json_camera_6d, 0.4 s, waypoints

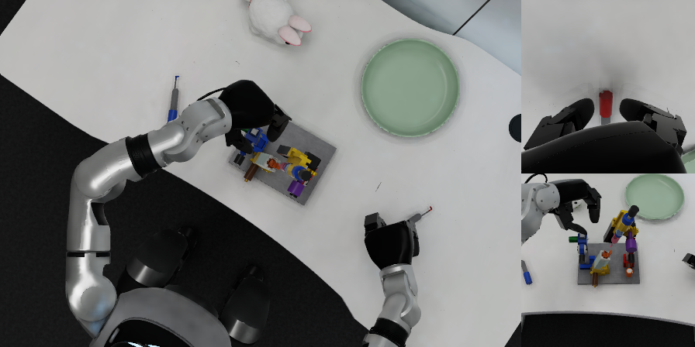R 253 123 1349, 26 -11 96, -55 -83 6, 28, tips -10 56 134, -11 92 132, -47 33 64. L -1 -56 1179, 15 55 82, 90 -43 12, 29, tips 6 62 125, 8 100 131, 44 39 55. Camera 1392, 0 -7 -100
{"right": {"position": [0.253, 0.123, 1.349], "rotation": [-0.791, 0.546, 0.276, -0.553, -0.831, 0.059], "gripper": 0.028, "thumb": [-0.010, 0.056, 0.134], "index": [-0.011, 0.092, 0.132], "middle": [-0.047, 0.033, 0.064]}, "left": {"position": [-0.001, -0.056, 1.179], "rotation": [-0.417, -0.721, 0.554, 0.896, -0.429, 0.116], "gripper": 0.029, "thumb": [0.006, 0.062, 0.125], "index": [0.008, 0.100, 0.131], "middle": [0.044, 0.039, 0.055]}}

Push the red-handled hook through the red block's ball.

{"right": {"position": [0.262, 0.123, 1.376], "rotation": [-0.792, 0.546, 0.274, -0.550, -0.833, 0.068], "gripper": 0.025, "thumb": [-0.010, 0.057, 0.134], "index": [-0.011, 0.092, 0.132], "middle": [-0.047, 0.033, 0.064]}, "left": {"position": [-0.001, -0.056, 1.179], "rotation": [-0.417, -0.720, 0.554, 0.896, -0.430, 0.116], "gripper": 0.036, "thumb": [0.006, 0.062, 0.125], "index": [0.008, 0.099, 0.131], "middle": [0.044, 0.039, 0.055]}}
